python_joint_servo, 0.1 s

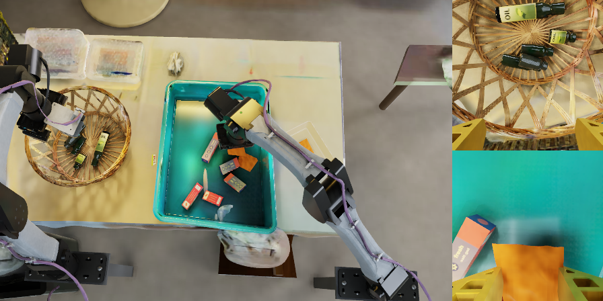R joints 47 150 139 -73 2 36, 362 -15 42, 10 7 -99, 20 -98 -5, 36. L joints 4 103 96 -80 -2 111, 340 433 181, 5 4 -100, -96 28 -4, 63. Camera -7 -13 1116, 30 2 -95, 6 -100 0
right.servo_j([0.824, 2.615, 2.435, -1.269, 0.027, 0.621])
right.gripper.move(0.036)
left.servo_j([0.074, 1.796, 1.675, -1.400, -0.030, 1.934])
left.gripper.move(0.063)

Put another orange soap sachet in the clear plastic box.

right.servo_j([0.816, 2.590, 2.497, -1.344, 0.023, 0.613])
right.gripper.move(0.032)
